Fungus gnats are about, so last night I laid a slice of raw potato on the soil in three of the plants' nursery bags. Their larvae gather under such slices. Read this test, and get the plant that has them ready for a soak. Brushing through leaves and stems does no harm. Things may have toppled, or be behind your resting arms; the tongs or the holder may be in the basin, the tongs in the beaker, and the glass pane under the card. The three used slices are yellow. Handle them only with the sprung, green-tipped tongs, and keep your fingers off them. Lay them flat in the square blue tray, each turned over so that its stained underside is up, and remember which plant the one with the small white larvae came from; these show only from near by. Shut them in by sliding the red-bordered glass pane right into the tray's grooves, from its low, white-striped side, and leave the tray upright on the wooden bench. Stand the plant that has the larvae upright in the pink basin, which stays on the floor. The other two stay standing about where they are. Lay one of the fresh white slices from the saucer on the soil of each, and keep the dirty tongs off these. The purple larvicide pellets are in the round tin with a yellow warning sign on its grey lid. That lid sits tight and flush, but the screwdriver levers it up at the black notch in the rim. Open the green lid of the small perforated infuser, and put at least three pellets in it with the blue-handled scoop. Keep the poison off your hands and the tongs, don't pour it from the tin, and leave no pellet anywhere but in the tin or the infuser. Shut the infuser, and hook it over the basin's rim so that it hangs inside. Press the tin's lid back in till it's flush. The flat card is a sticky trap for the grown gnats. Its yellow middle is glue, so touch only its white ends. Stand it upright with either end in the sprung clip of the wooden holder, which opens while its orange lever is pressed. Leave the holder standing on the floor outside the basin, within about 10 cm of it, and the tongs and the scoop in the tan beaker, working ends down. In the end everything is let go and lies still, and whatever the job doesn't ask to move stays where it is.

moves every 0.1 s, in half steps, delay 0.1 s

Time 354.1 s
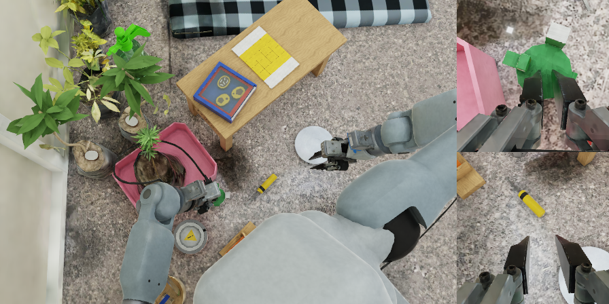C575 R560817324443582494490501600026e631669321 L493848305544588518537501407019e447760205

L503450500500504497508
L511440506504512493500
L515442507505520488500
L518460507504526483500e466480535
L519476508504528480500e466478545
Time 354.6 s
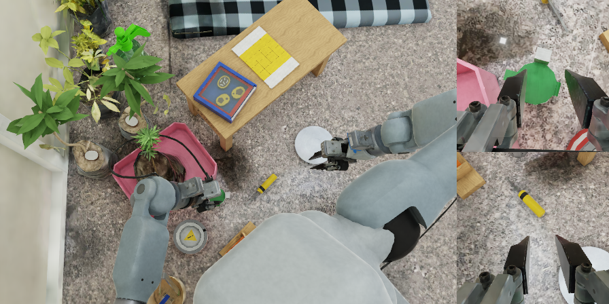C575 R560817324443582494490501600026e631669321 L496836305552584513527499404035e444758207

L510502500501524486500
L507512501503518490500
L510512500502514491500
L508510499499510492500e483486527
L509510502501510493500e480484528
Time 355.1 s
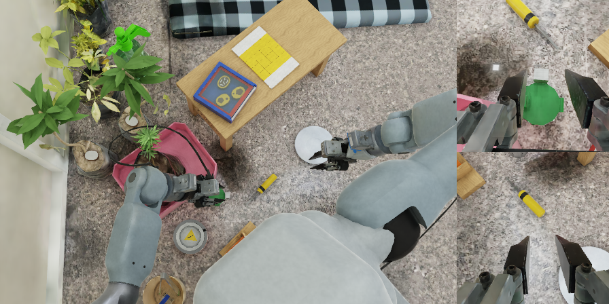C575 R560817324443582494490501600026e631669321 L501835306565576505508499400035e440755215

L502518501502510494500
L500514500501504496500
L500506500
Le491492505
Le491492505
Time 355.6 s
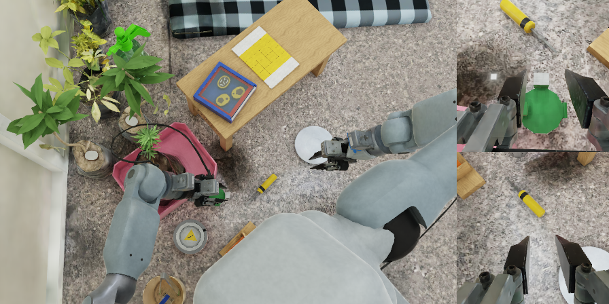C575 R560817324443582494490501600026e631669321 L501837306567574503504500400035e438754219

hold
hold
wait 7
L502506501
L502514501
L500524503500502500500
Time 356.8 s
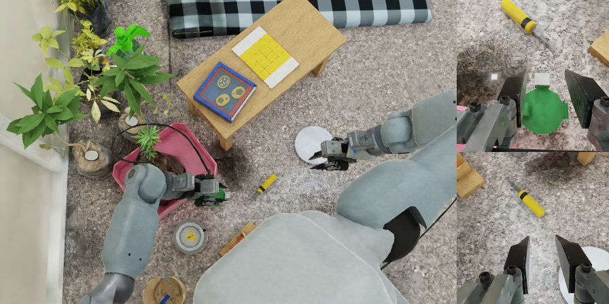C575 R560817324443582494490501600026e631669321 L501838306567574503504500400035e437753220

L500528503e498494522
L499526502e495492522
L497518497
L501514498
L502514501500502500500
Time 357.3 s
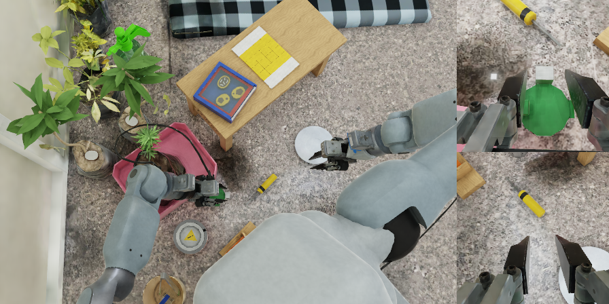C575 R560817324443582494490501600026e631669321 L501843306567574503503500400035e437752223

L502516501
L499514502
L500512500e495494512
L500512500e494492511
L497508497
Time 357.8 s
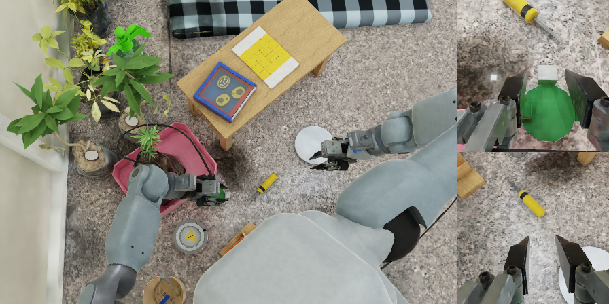C575 R560817324443582494490501600026e631669321 L502846307567574502503501400035e438752225

L497504497
hold
hold
L500502500500500500472
L500502500500500500472
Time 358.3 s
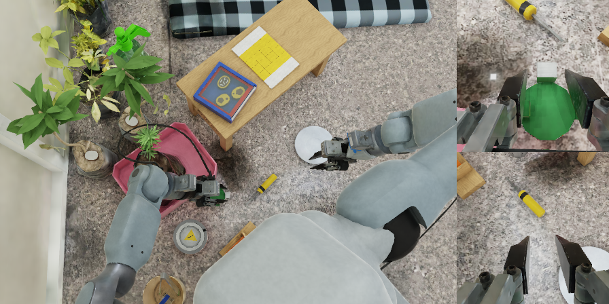C575 R560817324443582494490501600026e631669321 L501847306567574502502500400028e437751225

L500500500500500500480
L500500500500500500491
L500500500500500500490
L500500500500500500490
hold
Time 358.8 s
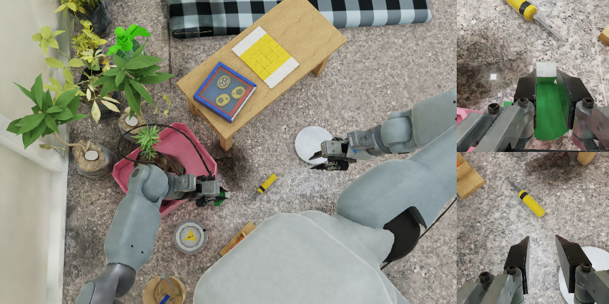C575 R560817324443582494490501600026e631669321 L501847306567574502502500400018e437751225

hold
L500492500
L500484500
L499458504500498500490
L497438510500494500490
L495416522501486498490
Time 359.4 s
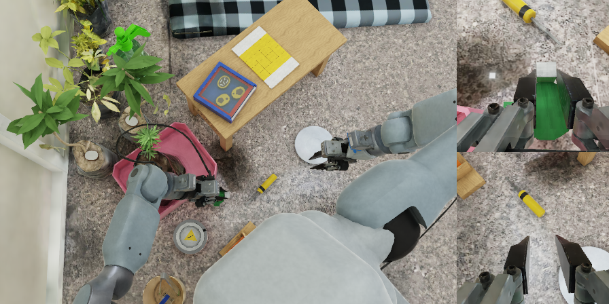C575 R560817324443582494490501600026e631669321 L500841307566575503505499400018e435750222

L494406526501482498490
L491402529504480498490
L491402529504480498490
L488404537503476500490
L487404541503472500490
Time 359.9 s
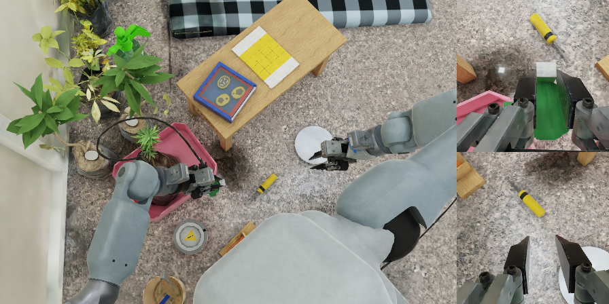C575 R560817324443582494490501600026e631669321 L497821313565575514522499403018e429748216

L482412547504470498490
L479424550504470498490
L476460555503470500490
L474486556503470500490
L477522551501476498490
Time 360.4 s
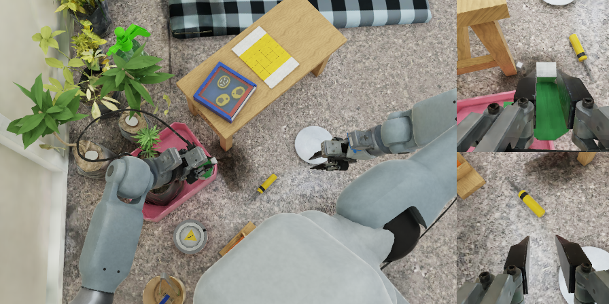C575 R560817324443582494490501600026e631669321 L490806327557575534550501413018e428748213

L479544545498480499490
L483540527498486499490
L485546521498492499490
L486558527500494500490
L487556523499494502490
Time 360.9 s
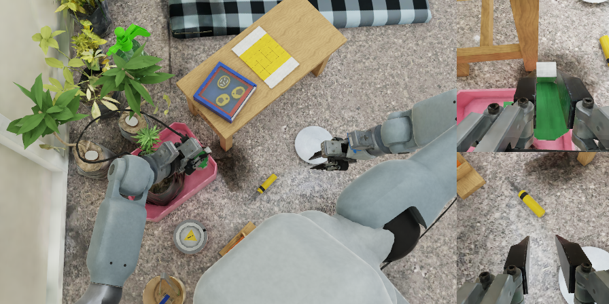C575 R560817324443582494490501600026e631669321 L487815334554574540559501419018e433751215

L490554512
L493550512
L492548509498498499490
L495530506
L497524503
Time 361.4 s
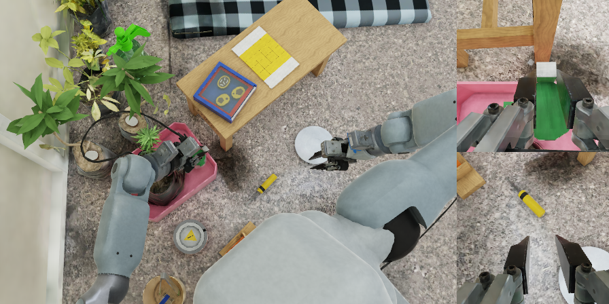C575 R560817324443582494490501600026e631669321 L484827338553574541560500420018e437753219

L502522501
L501524498
L501520498
L502516501
L502512501e493494505
